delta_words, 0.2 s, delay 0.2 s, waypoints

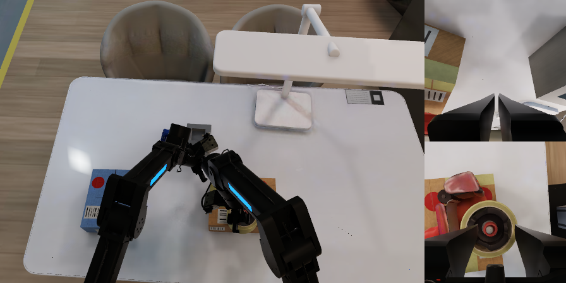R 91 923 287, 33 94 -11, -15 -6 -99, 46. L -25 1007 486, 55 80 25, -42 1 91, 0. Camera 1104, -1 87 49, 100 1 0

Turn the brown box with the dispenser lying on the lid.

R right 19 up 7 near 4 tipnear 2 cw 9 tipleft 5 close 45 L right 29 tipaway 0
